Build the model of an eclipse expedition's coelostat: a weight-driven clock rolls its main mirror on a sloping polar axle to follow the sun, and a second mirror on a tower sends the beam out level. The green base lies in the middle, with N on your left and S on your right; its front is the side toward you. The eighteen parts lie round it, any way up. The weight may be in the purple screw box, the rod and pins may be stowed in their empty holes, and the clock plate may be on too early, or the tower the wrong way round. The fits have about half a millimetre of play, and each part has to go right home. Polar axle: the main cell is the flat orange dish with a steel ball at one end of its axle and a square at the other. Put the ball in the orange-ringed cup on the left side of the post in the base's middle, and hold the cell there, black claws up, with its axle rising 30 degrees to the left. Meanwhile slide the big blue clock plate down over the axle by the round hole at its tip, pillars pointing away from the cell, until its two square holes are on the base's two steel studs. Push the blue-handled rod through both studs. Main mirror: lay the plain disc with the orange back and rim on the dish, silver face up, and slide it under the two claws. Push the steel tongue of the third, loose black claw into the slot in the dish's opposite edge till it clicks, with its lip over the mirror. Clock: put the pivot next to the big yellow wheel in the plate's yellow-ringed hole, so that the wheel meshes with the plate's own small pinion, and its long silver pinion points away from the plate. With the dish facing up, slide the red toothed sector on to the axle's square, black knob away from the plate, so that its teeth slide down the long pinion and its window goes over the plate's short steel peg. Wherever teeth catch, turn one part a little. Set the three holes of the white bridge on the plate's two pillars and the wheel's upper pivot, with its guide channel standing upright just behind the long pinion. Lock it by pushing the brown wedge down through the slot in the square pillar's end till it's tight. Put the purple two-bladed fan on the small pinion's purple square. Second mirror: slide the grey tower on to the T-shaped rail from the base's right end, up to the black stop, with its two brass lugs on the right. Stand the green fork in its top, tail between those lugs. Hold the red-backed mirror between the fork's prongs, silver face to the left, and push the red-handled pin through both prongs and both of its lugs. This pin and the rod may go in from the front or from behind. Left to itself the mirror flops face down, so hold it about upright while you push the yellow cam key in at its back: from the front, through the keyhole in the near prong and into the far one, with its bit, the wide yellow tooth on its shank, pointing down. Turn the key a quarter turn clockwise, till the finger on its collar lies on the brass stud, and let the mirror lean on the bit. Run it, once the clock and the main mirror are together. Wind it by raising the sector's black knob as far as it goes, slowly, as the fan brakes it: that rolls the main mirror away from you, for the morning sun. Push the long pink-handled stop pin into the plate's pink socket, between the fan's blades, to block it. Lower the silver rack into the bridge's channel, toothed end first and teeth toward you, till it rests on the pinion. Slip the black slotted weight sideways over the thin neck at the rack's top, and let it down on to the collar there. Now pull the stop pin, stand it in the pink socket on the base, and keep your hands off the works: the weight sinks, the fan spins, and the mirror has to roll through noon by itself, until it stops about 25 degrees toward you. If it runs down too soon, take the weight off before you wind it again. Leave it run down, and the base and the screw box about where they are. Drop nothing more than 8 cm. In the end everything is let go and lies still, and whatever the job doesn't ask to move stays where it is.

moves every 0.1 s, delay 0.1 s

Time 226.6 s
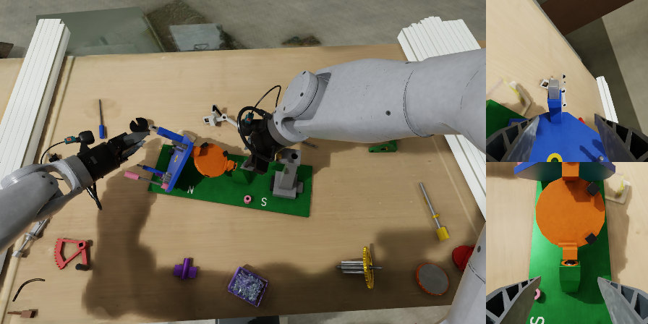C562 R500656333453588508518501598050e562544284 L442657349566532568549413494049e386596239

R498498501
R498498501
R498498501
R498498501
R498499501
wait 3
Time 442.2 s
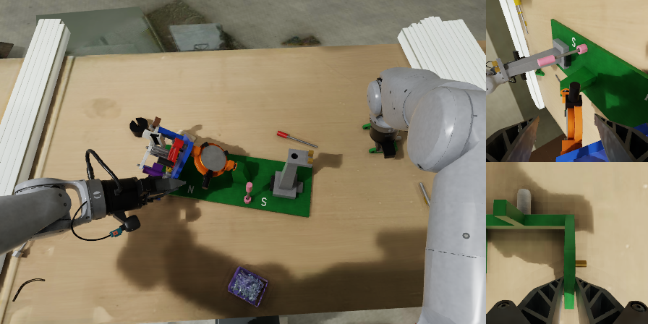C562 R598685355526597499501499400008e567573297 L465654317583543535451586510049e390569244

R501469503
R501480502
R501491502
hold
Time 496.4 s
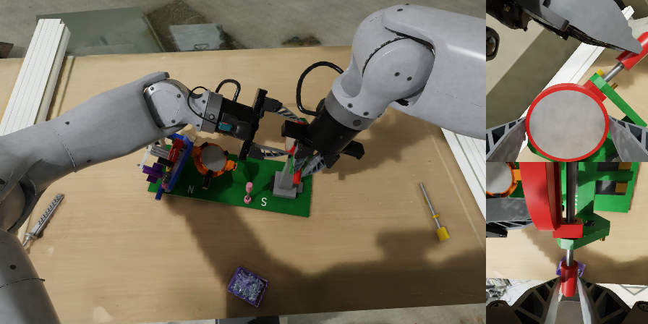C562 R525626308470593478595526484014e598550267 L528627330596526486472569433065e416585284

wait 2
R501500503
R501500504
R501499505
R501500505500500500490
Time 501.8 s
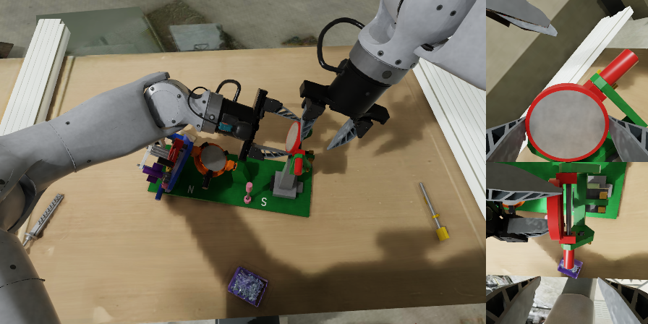C562 R531612316470593478595526482050e595544265 L528627329596526486471569433065e416585284

R518504486489516493500e488481488
R524502484488521491500e486476482
R529498484488525490500e484474478
R531493485489529491500e482474473
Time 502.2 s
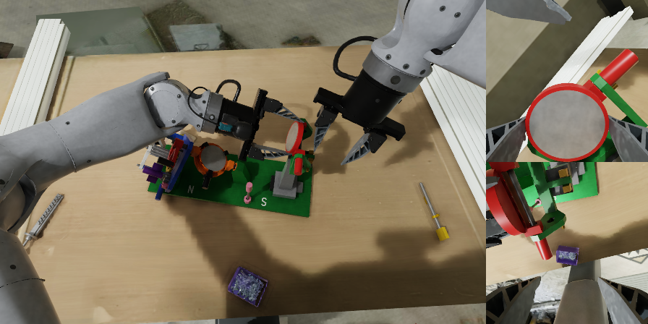C562 R538613310471591469588513455050e590537260 L528627329596526486471569433065e416585284

R532489487490532493500e482475470
R532484488492532494500e482477469
R530482490494530496500e483481470
R525482493496527498500e485485473
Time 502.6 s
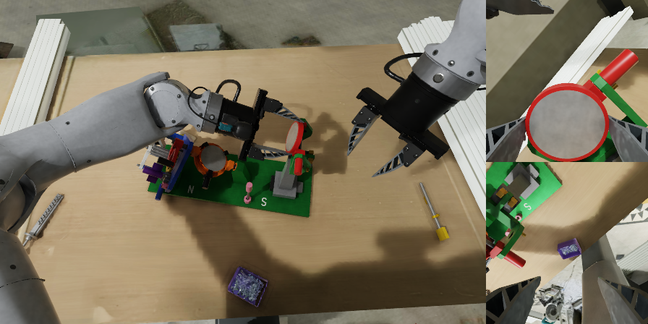C562 R550609305464588470560498420050e584528250 L528627329596526486471569433065e416585284

R519485495497521499500e489489478
R512490497499513500500e493494486
R505496498500505500500e497497493
R502499499
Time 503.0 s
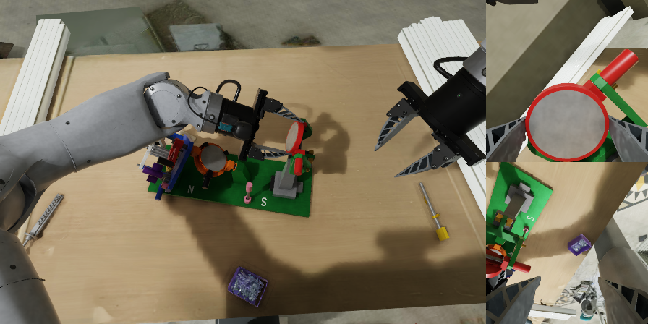C562 R556604303458588477539495408050e580524242 L528627329596526486471569433065e416585284

hold
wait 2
R499502502499503500500e500500502
R499509510497510501500e499502509
R500519520495520503500e499504518
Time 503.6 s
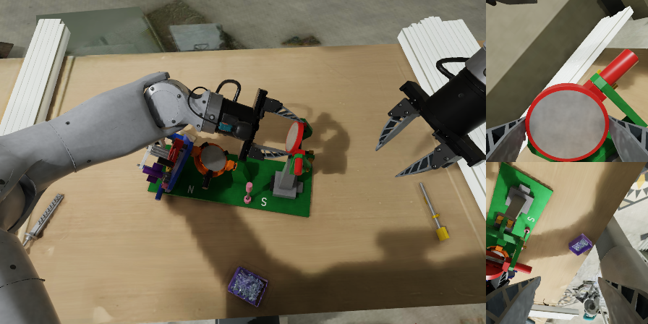C562 R556604304456587478535494406050e579524243 L528627329596526486471569433065e416585284

R505531529492530502500e500507527
R515544535489537500500e500511534
R528557537487542496500e500516540
R545569532484546491500e499520543
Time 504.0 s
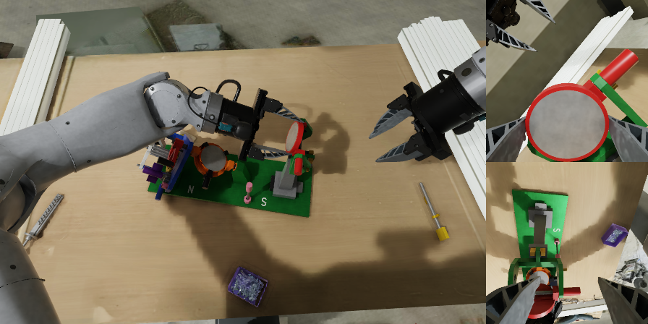C562 R559617317448585492489484402050e579528253 L528627329596526486471569433065e416585284

R561578520482547486500e499524544
R575582503480545481500e500528543
R583580483479542478500e500530540
R585571465478538475500e500531536
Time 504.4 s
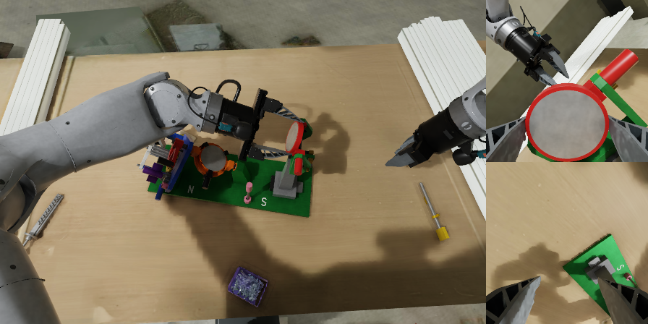C562 R585646324466594501427474437050e579537269 L528627329596526486471569433065e416585284

R582559450477533474500e500531531
R572543446478527476500e500530527
R559529448481521480500e500526521
R543518457486514485500e500520515
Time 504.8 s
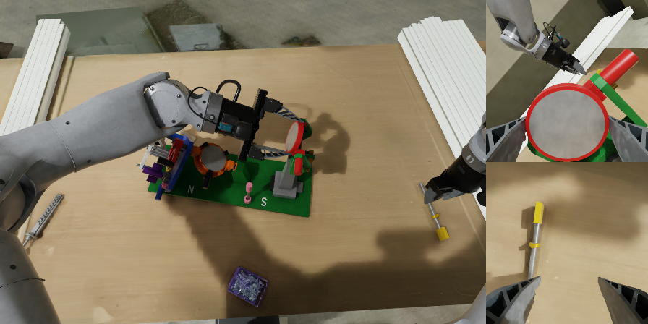C562 R616667306496598481402492482050e579547280 L528627329596526486471569433065e416585284

R525509472491508491500e500513509
R510504488496503496500e500506504
R503501498
hold
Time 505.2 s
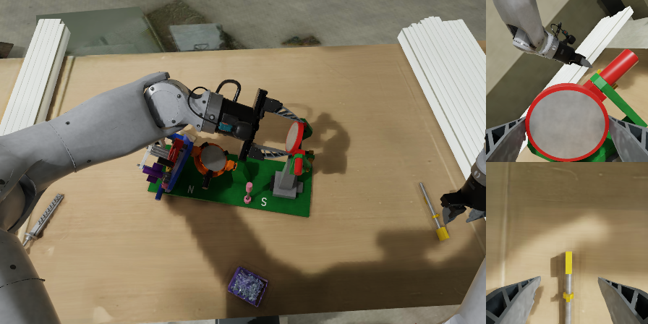C562 R625670297504596471400502493050e579552284 L528627329596526486472569433065e416585284

hold
hold
R500506498499500500489
R500512496499500501489
R500516495500500501494
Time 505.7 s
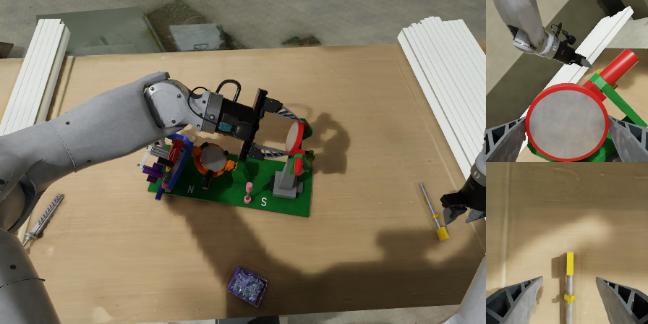C562 R625671297505595470400503493043e579553284 L528627329596526486472569433065e416585284

R500510496
R499510496499500501493
R499513496499500501492
R499516495500500501495
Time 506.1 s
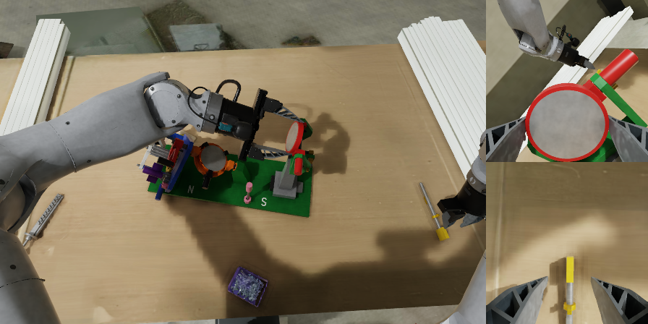C562 R626676295504595470400502492035e581555285 L528627329596526486471569433065e416585284

R499510496
R499510496
R499513496
R499512496
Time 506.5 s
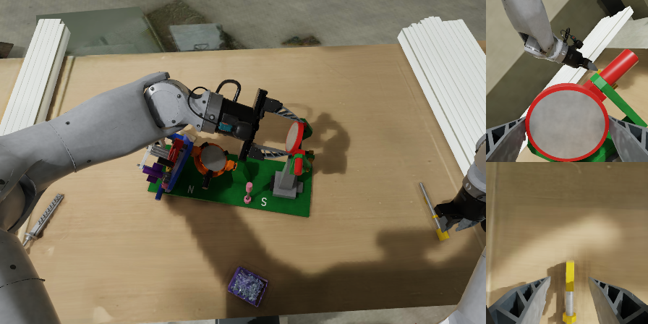C562 R626680294504595470400502492033e582558286 L528627329596526486471569433065e416585284

R499511496
R500511497
R499513496
R500513496
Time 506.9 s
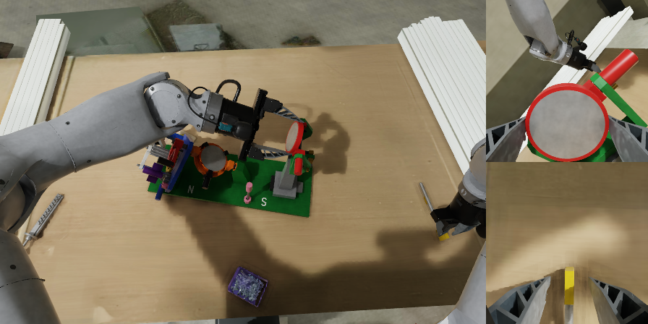C562 R626684293504595470400502492033e583561287 L528627329596526486471569433065e416585284

R499509497500500501468
R499504498500500501468
R499501500500500501481
R499501500500500501494
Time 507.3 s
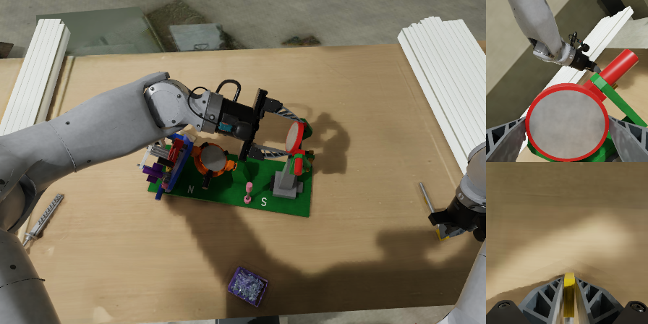C562 R626687292503595470400501492008e584562287 L528627329596526486471569433065e416585284

R499501500500500500494
R499501500500500500494
R499489500
R499478500
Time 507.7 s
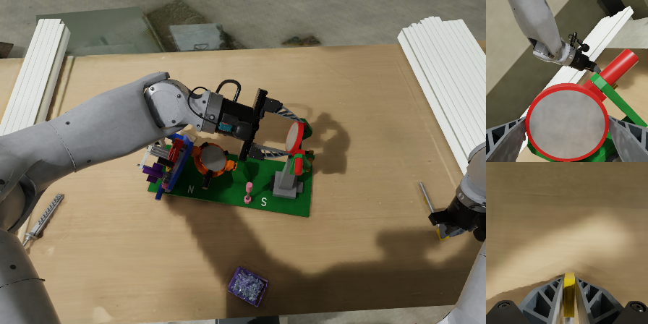C562 R626686291503595470400501492008e584562287 L528627329596526486472569433065e416585284

R500471502
R499471502
R500482502
R500493501
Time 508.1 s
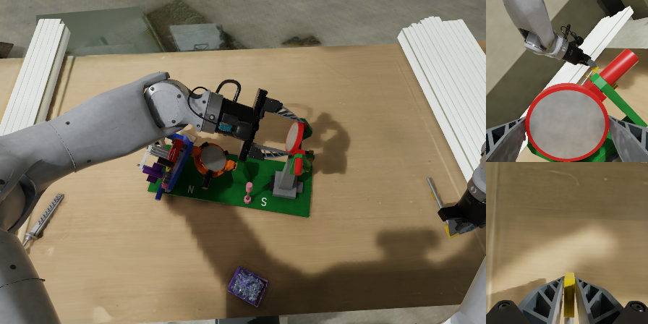C562 R626677292503595470400501492008e582555284 L528627329596526486472569433065e416585284

hold
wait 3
R497500502e500499500
R491500508503502501494e500496497
R480500517507504502494e500491494
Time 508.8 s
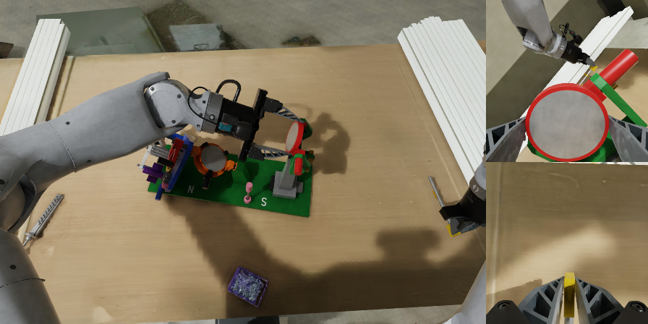C562 R625676292503596471400501493008e582554283 L528627329596526486472569433065e416585284

R470498525510506502494e500485490
R460495530512507503494e501481486
R452490532513508504494e501478482
R445484532513510505494e501476478
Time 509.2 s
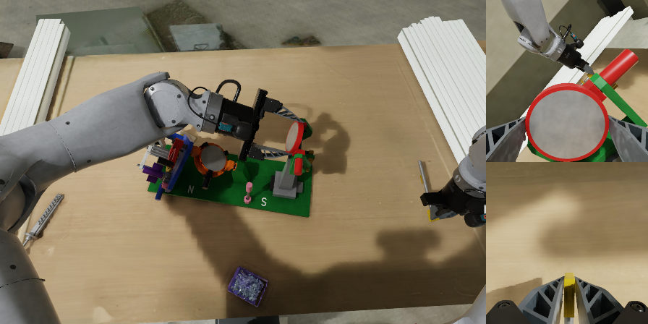C562 R613675302499599485400499503008e582548279 L528627329596526486472569433065e416585284

R440477529512510506494e502475475
R436471523510510507494e502475471
R433466515507509507494e502475468
R432463506505507506493e502476466
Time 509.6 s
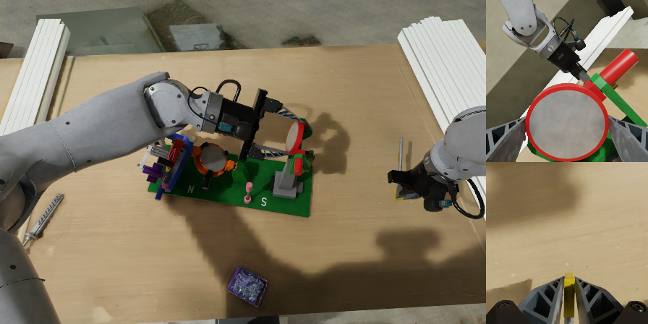C562 R590666312491600500402491518008e582538269 L528627329596526486472569433065e416585284

R433460496503505506493e502478463
R436459484501504506493e502480461
R441460475499502504493e502483461
R448463467497499502493e502486462
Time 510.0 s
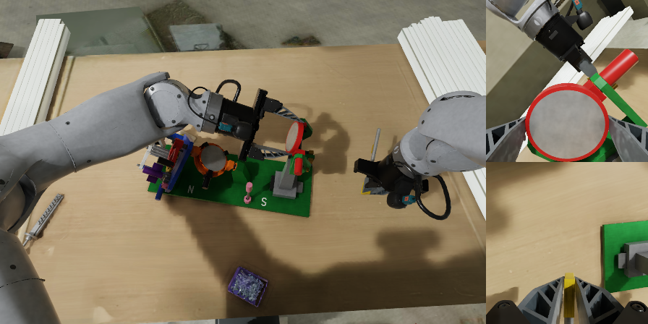C562 R565651308484599503405484527008e582530255 L528627329596526486471569433065e416585284

R456467462496497501493e502489463
R465471459496496500493e502491465
R473476460496495499493e502494468
R480481463497495498493e502496472
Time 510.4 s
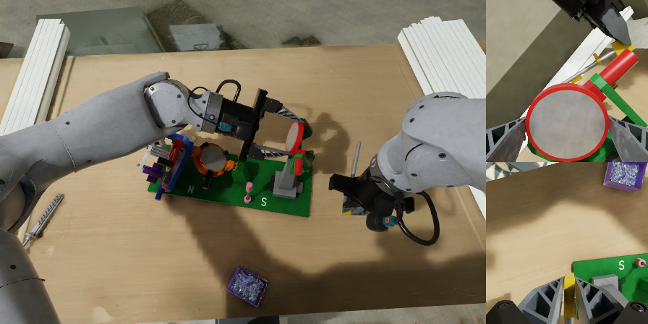C562 R549639292484599495404486526008e583526242 L528627329596526486472569433065e416585284

R486486469498496498493e502498477
R491490477498497498493e501499483
R495494486e501499491
R497498495e500500496
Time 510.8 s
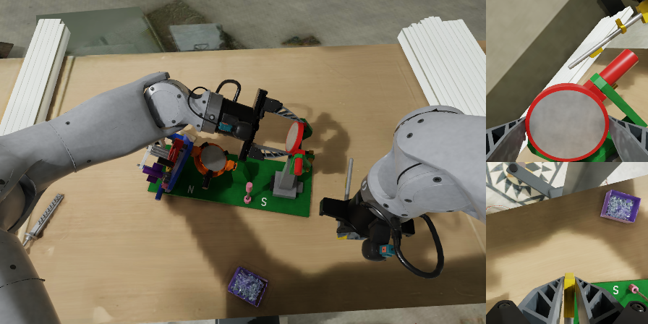C562 R544634281487599490403490522008e583524234 L528627329596526486472569433065e416585284

R498499499
hold
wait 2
R495498499499499500493e495498502
R484496495497498498493e480492504
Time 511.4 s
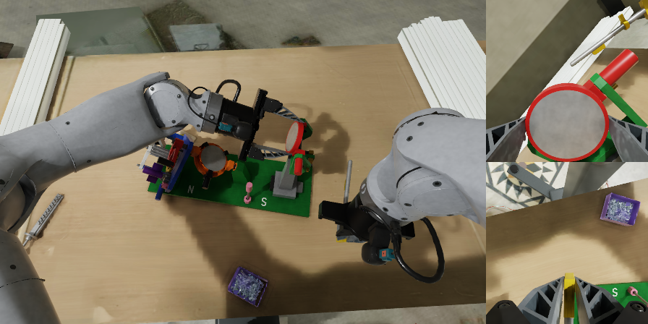C562 R543633280487599490403490522008e582524233 L528627329596526486472569433065e416585284

R470495488495498496493e462487508
R461498479493496494493e449485509
R459503473492495493493e445488509
R465507471492495494493e450493509
